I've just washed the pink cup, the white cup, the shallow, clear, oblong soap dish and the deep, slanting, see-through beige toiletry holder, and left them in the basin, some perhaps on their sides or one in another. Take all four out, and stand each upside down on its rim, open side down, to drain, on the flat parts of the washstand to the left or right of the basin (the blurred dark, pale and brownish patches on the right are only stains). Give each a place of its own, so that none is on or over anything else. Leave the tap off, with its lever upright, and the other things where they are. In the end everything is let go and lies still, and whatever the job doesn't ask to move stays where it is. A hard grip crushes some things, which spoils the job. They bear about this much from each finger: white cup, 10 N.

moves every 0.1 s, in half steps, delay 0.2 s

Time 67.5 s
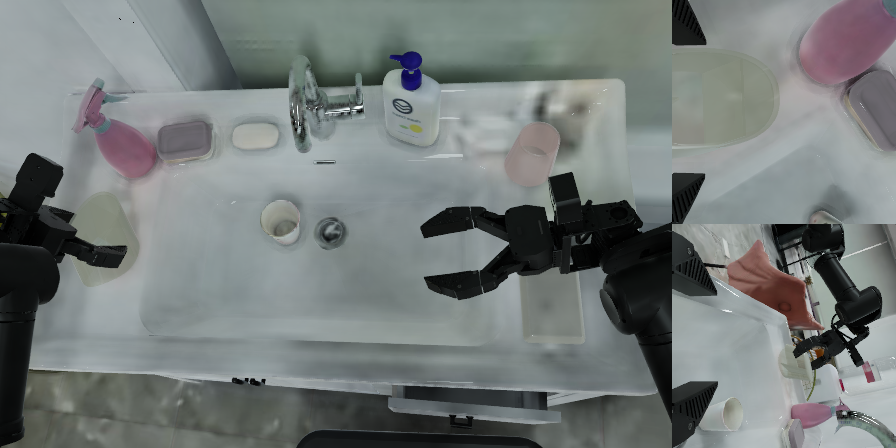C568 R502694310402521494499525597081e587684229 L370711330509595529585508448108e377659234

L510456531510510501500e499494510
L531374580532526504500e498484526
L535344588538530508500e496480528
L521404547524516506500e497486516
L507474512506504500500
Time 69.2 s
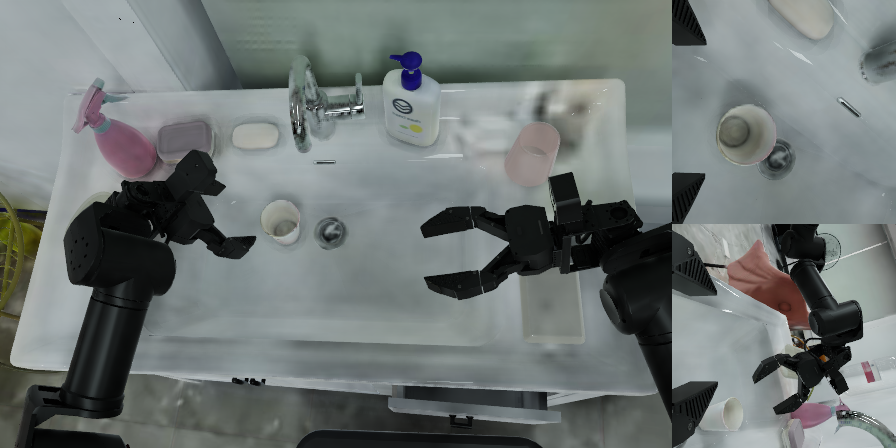C568 R502694310402521494499525597081e587684229 L434730342538588528548507413108e395676242

L524510496
hold
hold
hold
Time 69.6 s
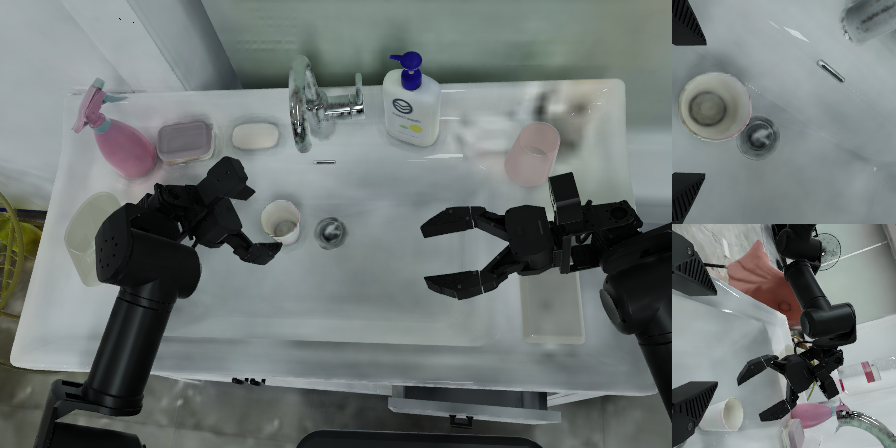C568 R502694310402521494499525597081e587684229 L438732341540588527546506412108e398679244

L506510506498500496500e506502506
L519534515495500488500e521508517
L533552520493500482500e535512524
L529546514493500484500e531510522
L514522507497500492500e515504511
L502504504
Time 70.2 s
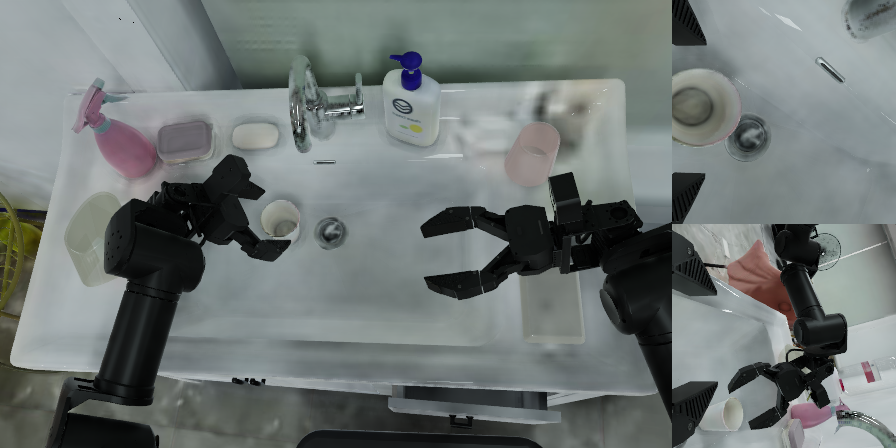C568 R502694310402521494499525597081e587684229 L442740344548584523546498411108e401679246

hold
hold
hold
L502500500500500500476
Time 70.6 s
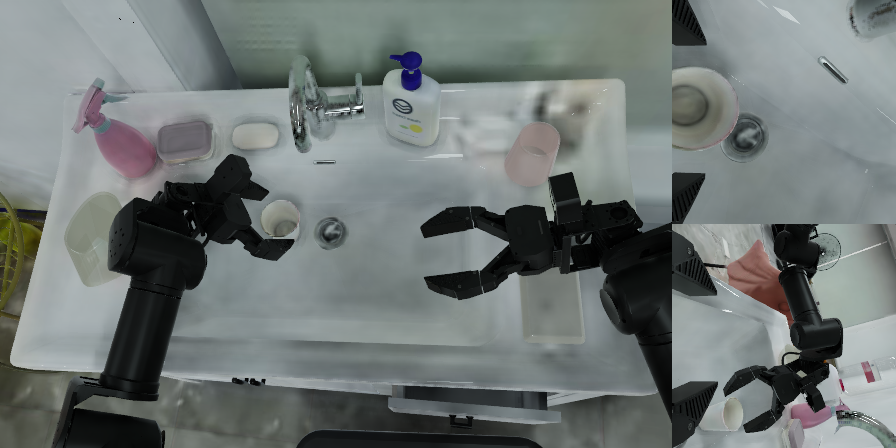C568 R502694310402521494499525597081e587684229 L442740345549584523546498411108e403680247

L502500500500500500476
L502500500500500500480
L502500500500500500491
hold
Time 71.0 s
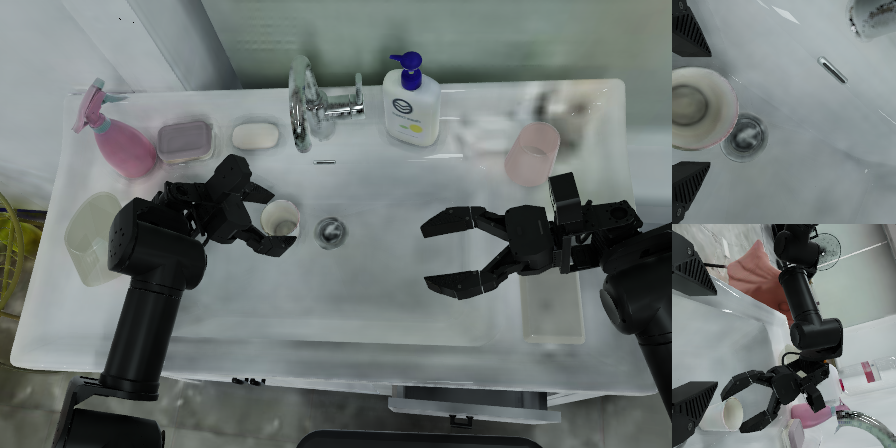C568 R502694310402521494499525597081e587684229 L443740345549584523546498411086e403680247

hold
hold
L500500500500500500495
L500498500500500500495
L500498500500500500495
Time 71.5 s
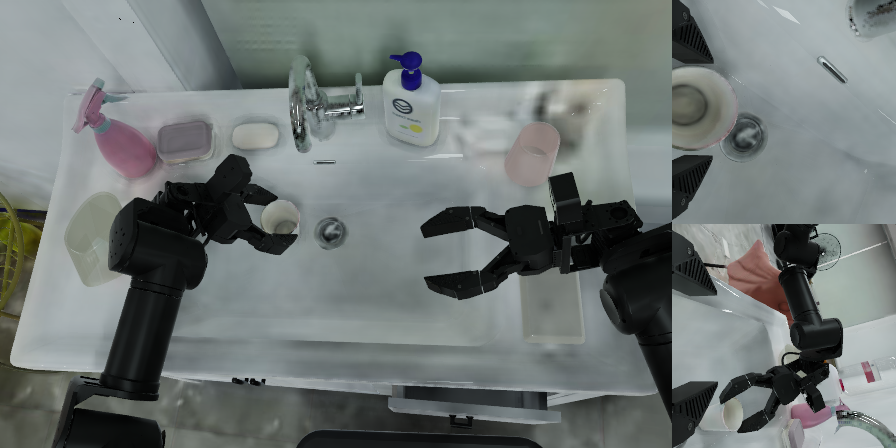C568 R502694310402521494499525597081e587684229 L443740345549584523546498411084e403680247

L500500500500500500495
L500500500500500500495
L500500500500500500495
L500500500500500500495
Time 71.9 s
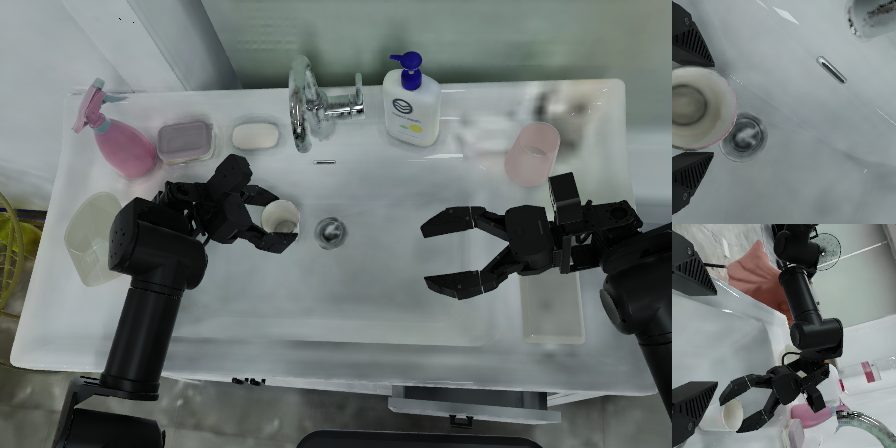C568 R502694310402521494499525597081e587684229 L443740345549584523546498411078e403680247

L500500500500500500495
hold
hold
hold
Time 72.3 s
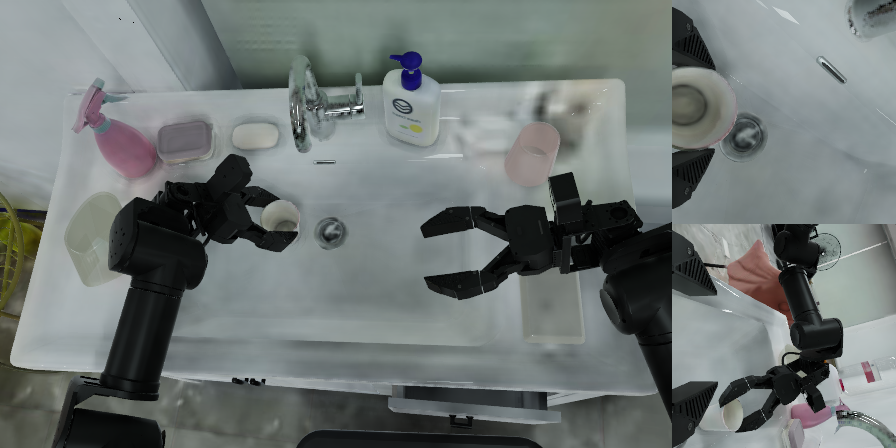C568 R502694310402521494499525597081e587684229 L443740345549584523546498411072e403680247

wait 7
L514492499499496492500e506506496
L553468493492486467500e523518489
L593436486484474439500e543534481
L606408479477468416500e560544470
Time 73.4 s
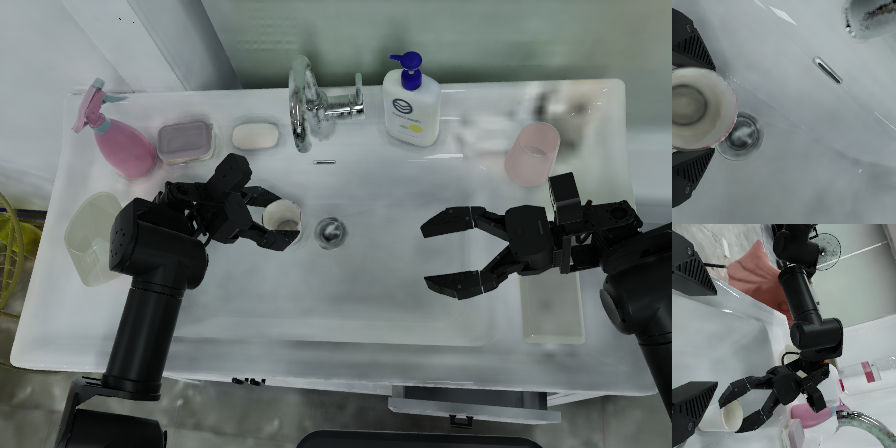C568 R502694310402521494499525597081e587684229 L451735344560576523551486415072e407683245

L594386472472466404500e571548458
L562380466470466404500e575544453
L528388464471472412500e569536450
L502410466478478429500e557526457
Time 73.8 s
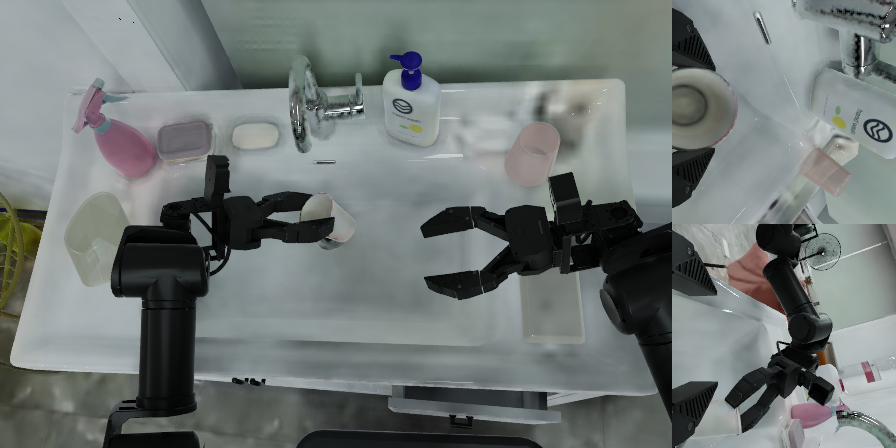C568 R502694310402521494499525597081e587684229 L469712337591529529541437434072e419690238

L489446479489486455500e536516470
L491480491495494482500e515506487
L494496498
hold
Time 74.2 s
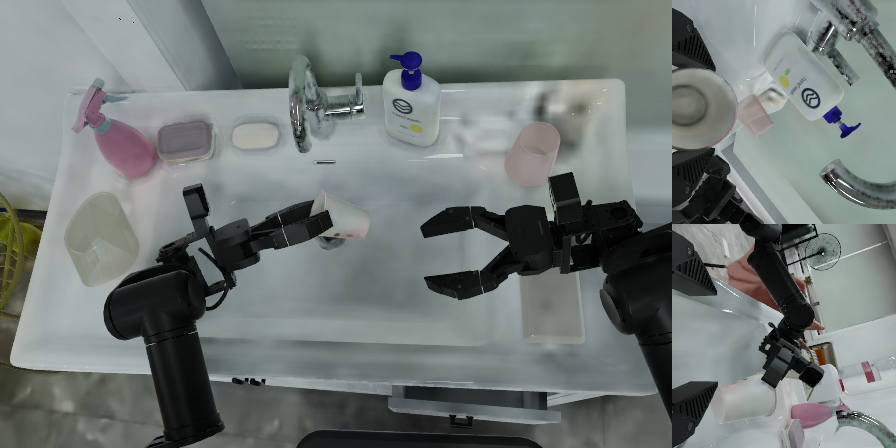C568 R502694310402521494499525597081e587684229 L468703334593507535528423442072e426694233

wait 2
R498506506502502498500e498502500
R493524524512508495500e492506496
R481542541523518489500e483510489
R473558550531524484500e475516480
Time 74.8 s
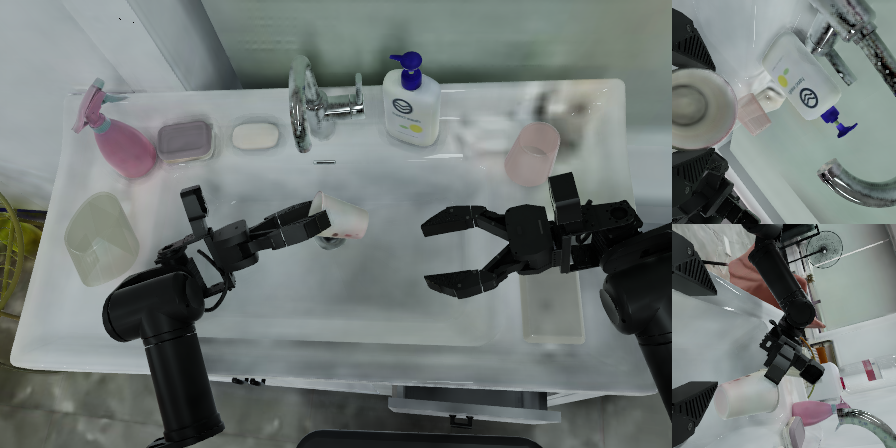C568 R501696313403523498503520598081e586685228 L468703334593507535527423443072e427694233

R465556554541524483500e469518478
R457544549547522485500e465518476
R452530537549520487500e464518472
R445514521549516491500e464516470
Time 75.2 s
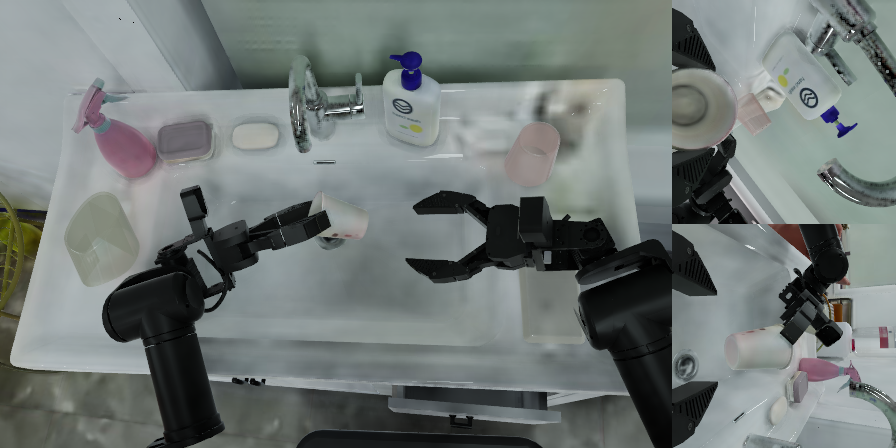C568 R496706325408532524522489597081e581688224 L468703334593507535527423443072e427694233

R442498502546512495500e468514472
R443490488540506499500e472512474
R451488481530502502500e477508481
R469492486516502501500e485506487
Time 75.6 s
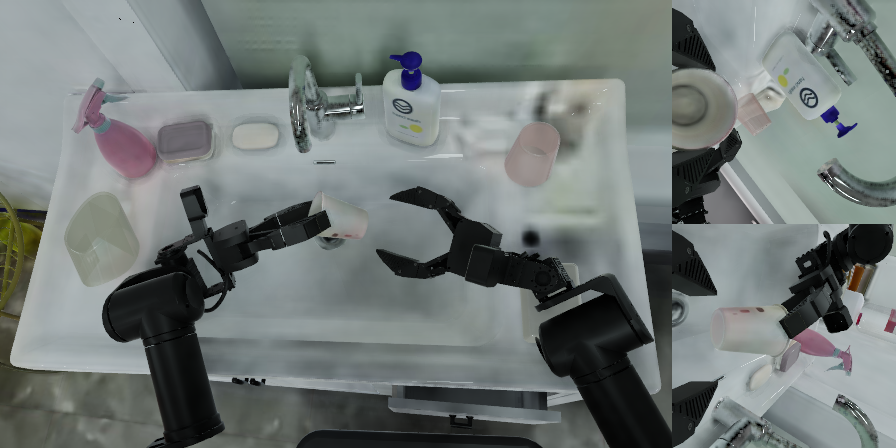C568 R486706328413524543530456585081e576690220 L468703334593507535527423443072e427694233

R486500493e494502494
R494498498
hold
hold
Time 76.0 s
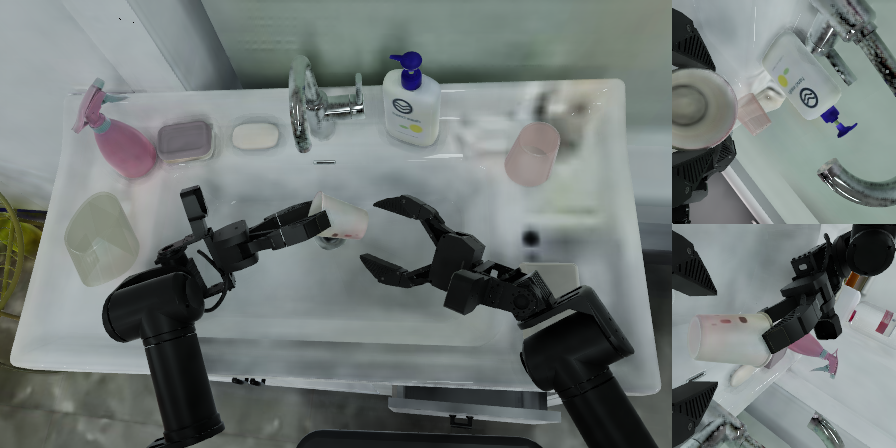C568 R482705327414521546531450581081e572691218 L468703334593507535527423443072e427694233

hold
R473506516500502502500e479502515
R423518543498506506500e439506542
R403516546496506506500e427504549
R438504524e458500529
R483498509
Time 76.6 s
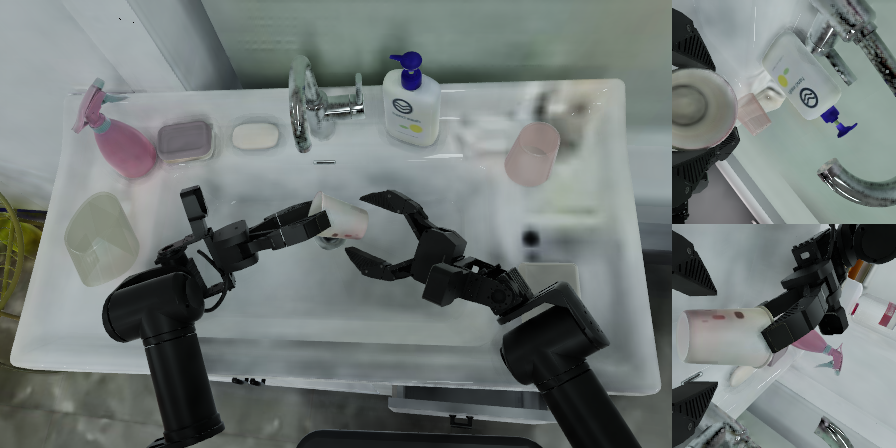C568 R469708333415520548535453581081e566692222 L468703334593507535527423443072e427694233

hold
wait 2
R502500504500500500495
R504500504500500500495
R502498502500500500495e521496511
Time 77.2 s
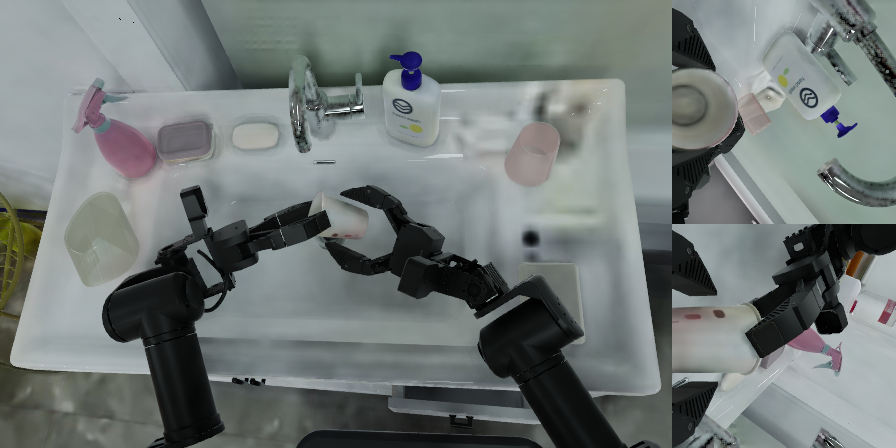C568 R468708334415520548535453581080e564692225 L468703334593507535527423443072e427694233

R502498502500500500495e519496511
R498500498502498498495
R496498498500500500495
R500502500500500500495
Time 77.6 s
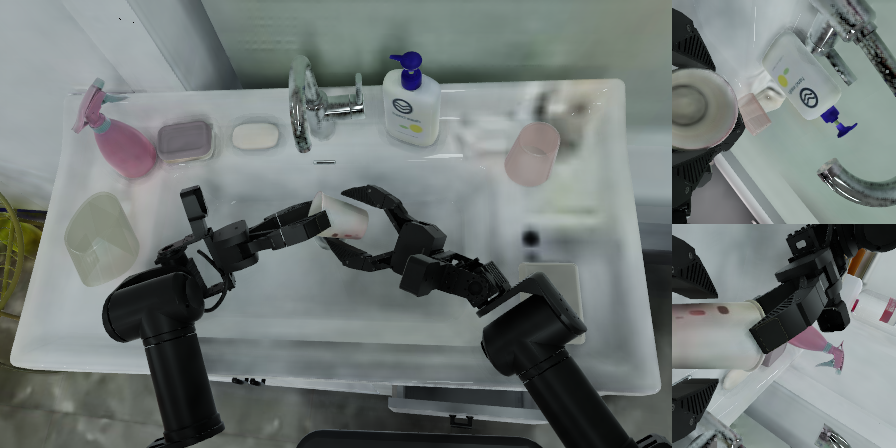C568 R469707334415519548535452581074e565691226 L468703334593507535527423443072e427694233

R502502500500500500495
R502502500500500500495
R500498500500500500495
R500498500500500500495
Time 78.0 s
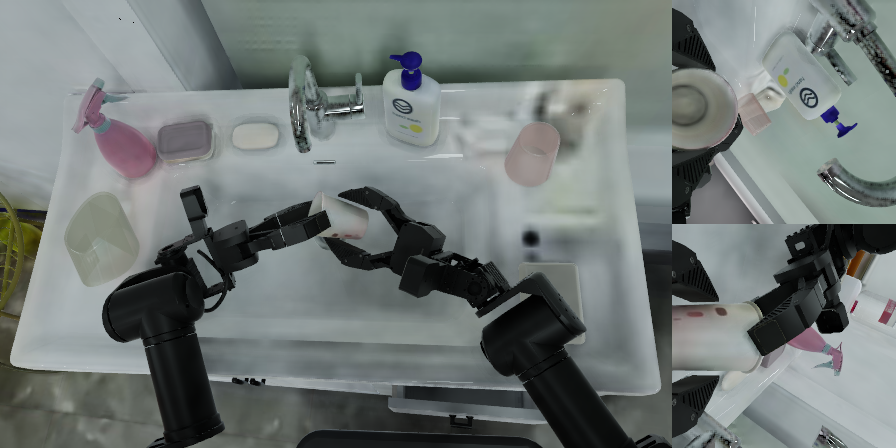C568 R469708334415520548535453581069e565691226 L468703334593507535527423443072e427694233

R500498500500500500495
R500500500500500500495
R500498502500500500495
hold
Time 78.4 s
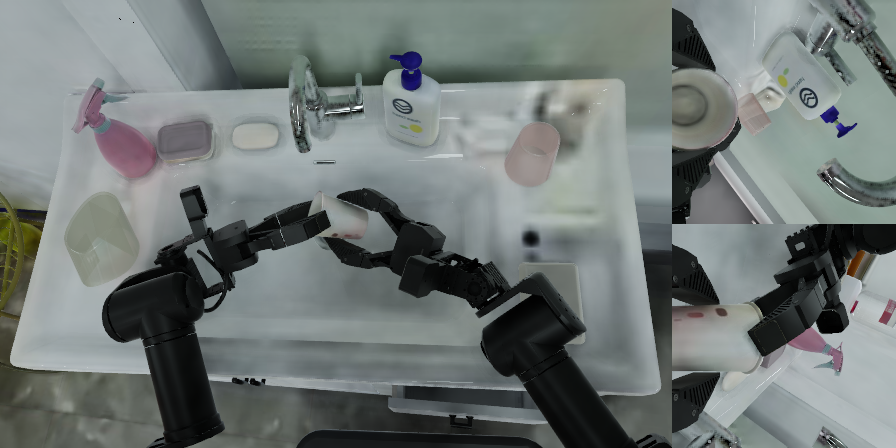C568 R469708334415520548535453581064e565691226 L468703334593506536527423443072e426694233

hold
hold
R500498502500500500508 L502500500500500500524
L502500500500500500524
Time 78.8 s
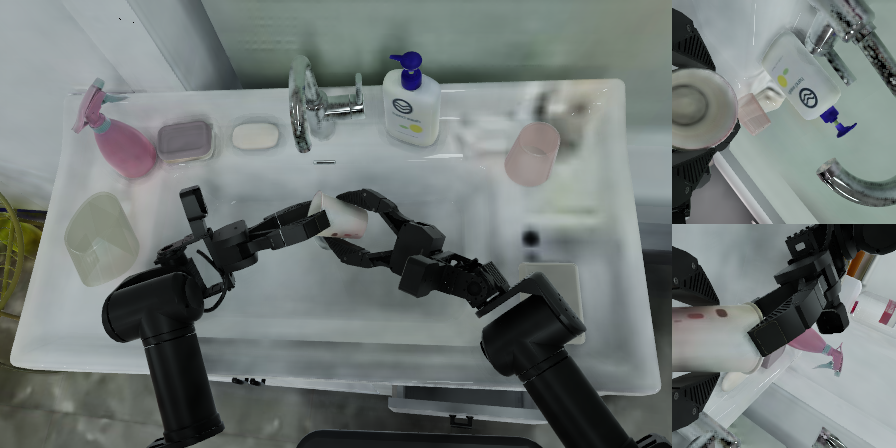C568 R469708334415520548535453581064e565691226 L468702334593506536527423443072e427694233

L502500500500500500519
L500500500500500502508e488498497
Le488498497
hold
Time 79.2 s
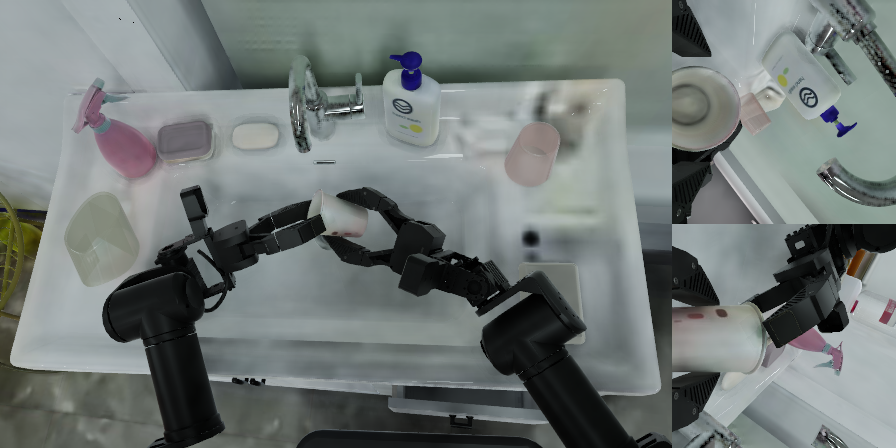C568 R469708334415520548535453581064e565691226 L469702334593506535527423442096e426694233

hold
hold
hold
hold
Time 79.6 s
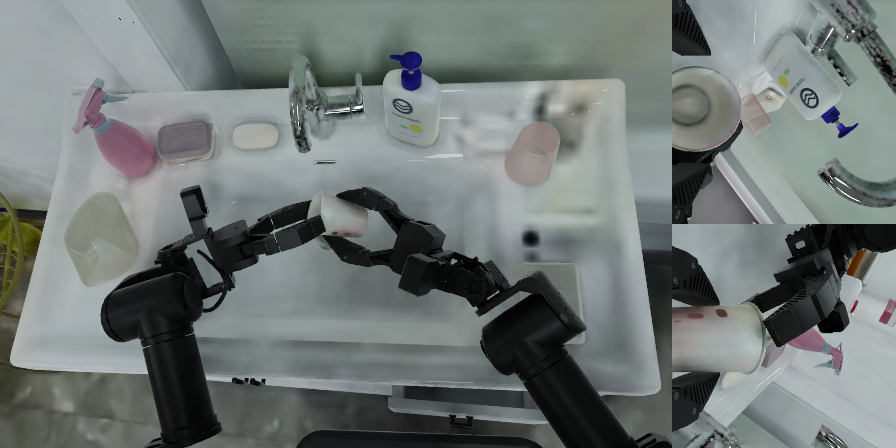C568 R469708334415520548535453581064e565691226 L468702333593507535528423443096e425694233

hold
hold
hold
L474500492e486498493
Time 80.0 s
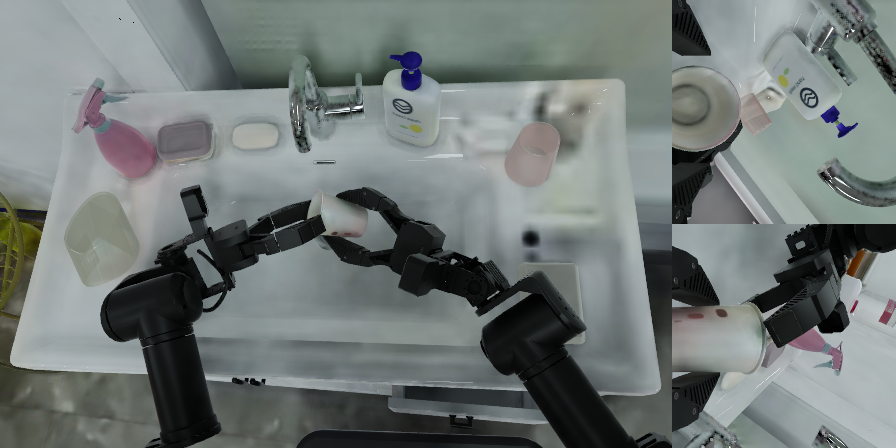C568 R469708334415520548535453581064e565691226 L468702333593507535528423442096e423694232

L430496474e461496482
L416496471e453494477
L451500485e475496486
L488500495
hold
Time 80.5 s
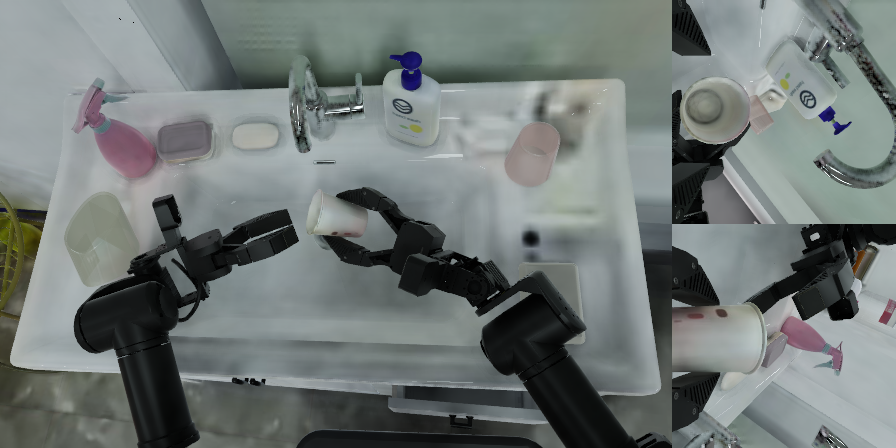C568 R469708334415520548535453581064e566691226 L457702329593507535528423442096e419693230

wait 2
R504496496506496494500e510498503
R515486487521486479500e533492514
R531476478541472456500e564480530
R554474469556460433500e591464544
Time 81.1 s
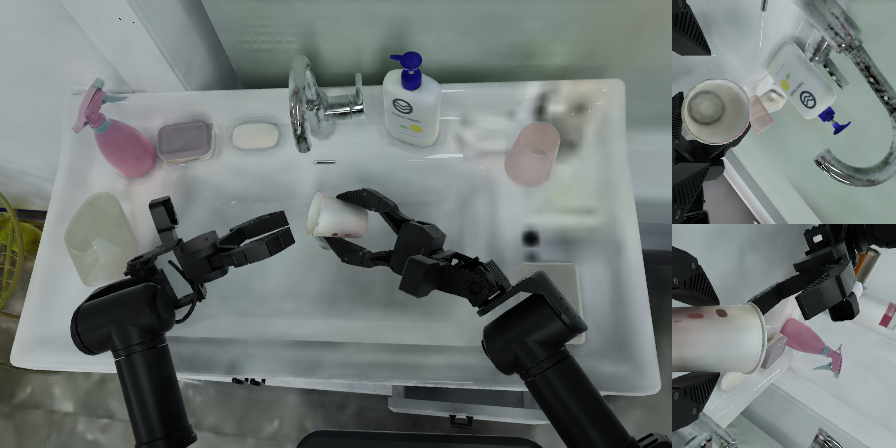C568 R470707332414522546528446580064e570690228 L457702329593507535528423442096e419693229

R584486467566454414500e611446551
R624504476571452396500e623428550
R669514493571458384500e625410544
R707504517568466380500e622398532
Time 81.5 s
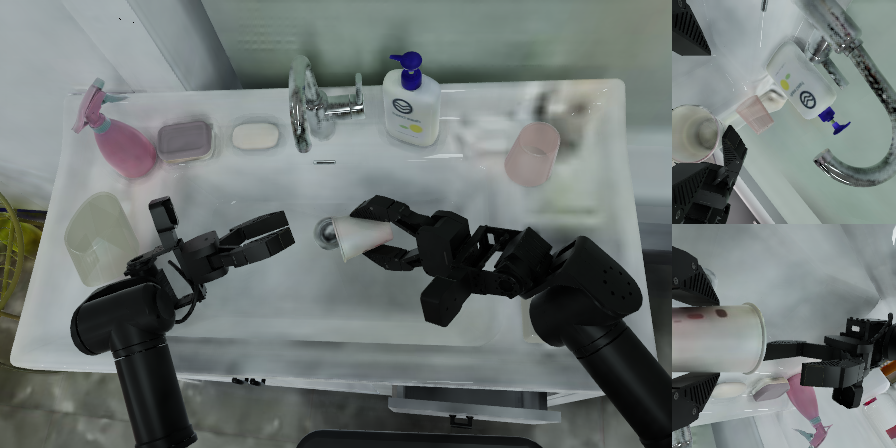C568 R486707325425555535464420548064e589680234 L457702329593507535528423442096e419693229

R728482532564476382500e611392519
R730452545557488389500e594394506
R704432539548496407500e574406495
R656428530536498430500e553426491
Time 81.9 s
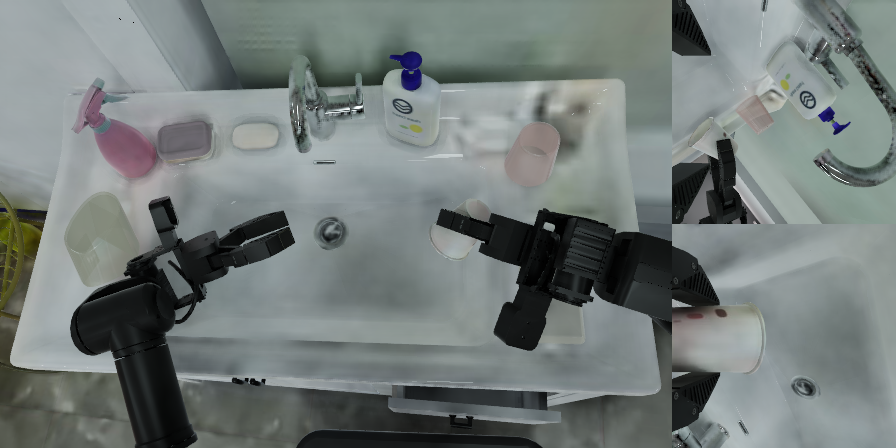C568 R536704331484578560404474507064e611660239 L457702329593507535528423443096e419693229

R595448518523500457500e531454492
R536476508509500483500e512480497
R506496500
hold
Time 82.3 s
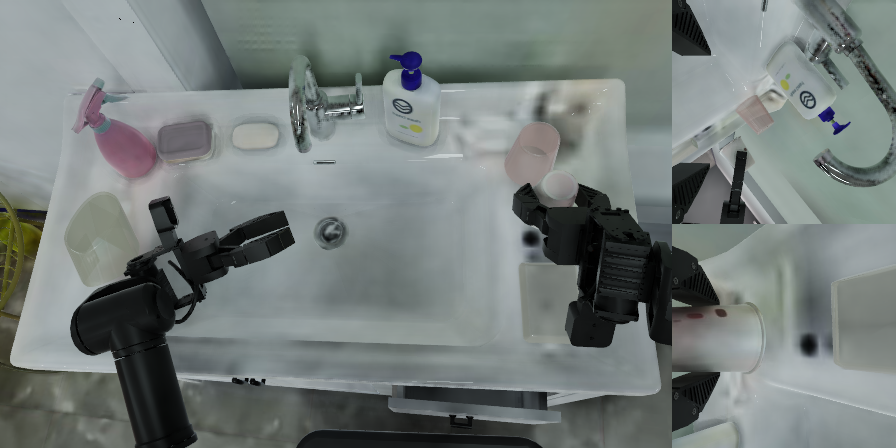C568 R553696334503571571400499506064e618651238 L457702329593507535528423443096e419693229

hold
hold
R502520502e500504494
R502566504e495522486
R502610498e489536477
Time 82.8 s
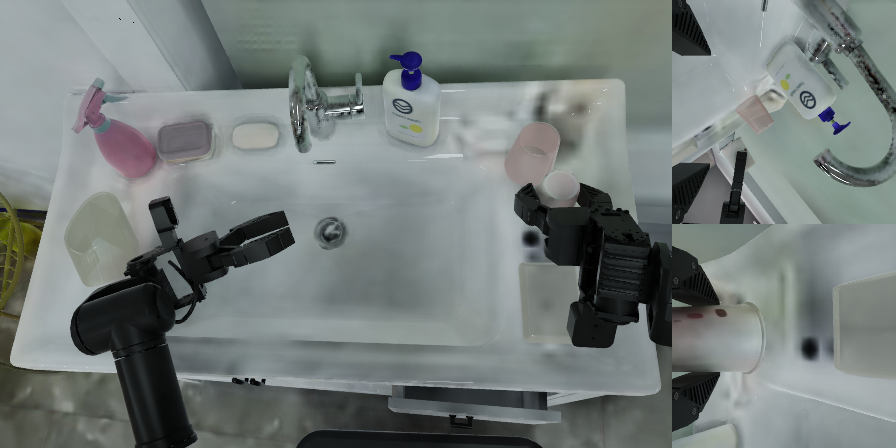C568 R553698335504570572400500505063e617653237 L457702329593507535528423443096e419693229

R499604488e489534479
R499556488e495516488
R498516496
hold
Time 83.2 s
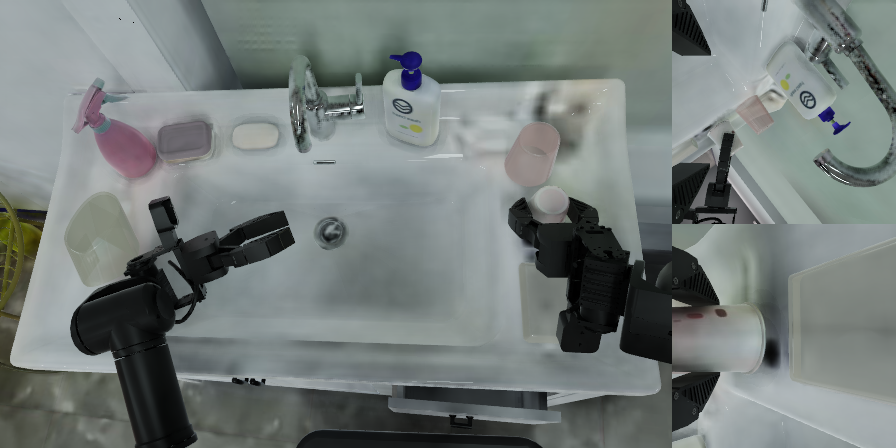C568 R553712334504571571400500505063e616656235 L457702329593507535528423443096e419693229

hold
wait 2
R500502500500500502532
R500502500500500500532
R502502498500500500526
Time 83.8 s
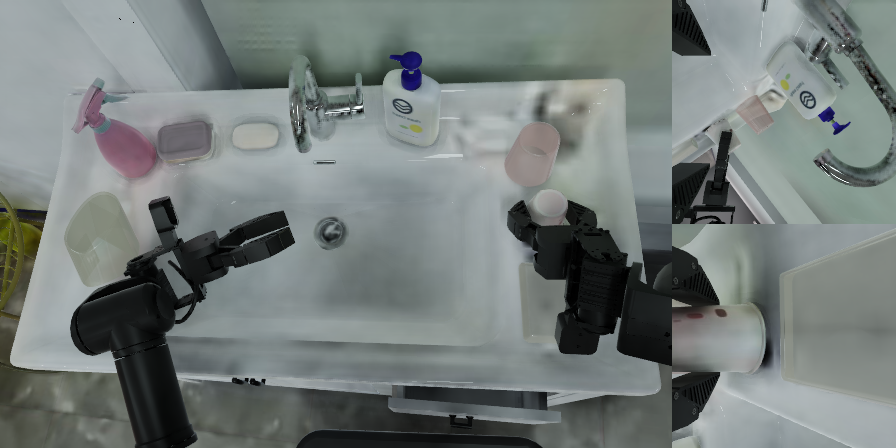C568 R553712334503571571400499505077e616656235 L457702329593507535528423443096e419693229

R502500500500500500511
hold
hold
hold
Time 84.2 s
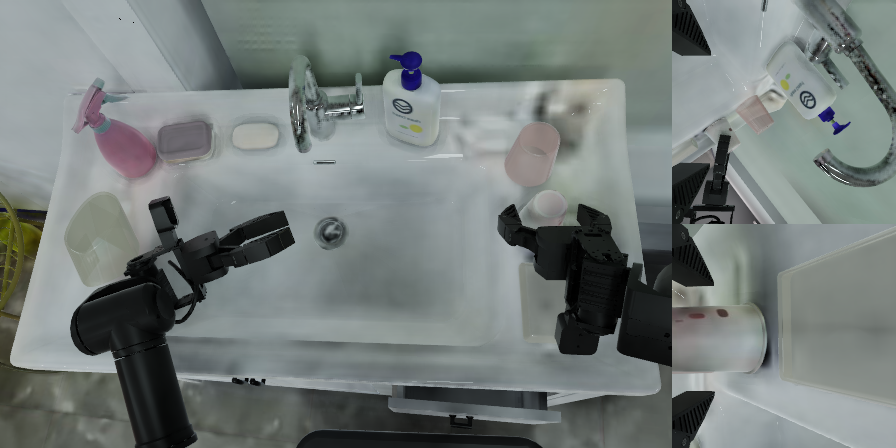C568 R553713334503571571400499505095e617656234 L457702329593507535528423443096e419693229

R501480484e511490491
R499446450e527470478
R496438438e530464474
R494466464e517480485
R497492490
